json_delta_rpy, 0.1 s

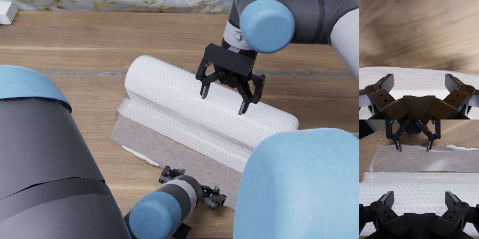R 558 -96 149, -31 16 -94, 47 88 -1, 85. L 424 -46 12, 55 -30 -78, 48 88 -1, 85. Camera 109 -3 790, 53 1 -85, 1 -100 0

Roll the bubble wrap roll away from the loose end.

{"right": {"position": {"x": -4.6, "y": 2.3, "z": -3.1}}}
